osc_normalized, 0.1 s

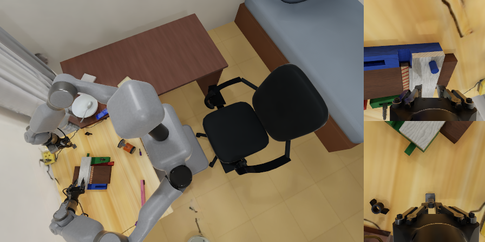R 566 -288 19, 0 -1 -100, 97 25 0, 12. L 559 -50 43, -7 -69 -73, 92 -32 22, 29. Camera -7 210 1188, -13 -28 -95, -90 43 0

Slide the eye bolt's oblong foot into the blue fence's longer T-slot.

[-0.014, 0.028, 0.087, -0.002, -0.001, 0.034, 1.00, -0.023, 0.003, 0.014, 0.053, 0.183, 0.063, 0.34]
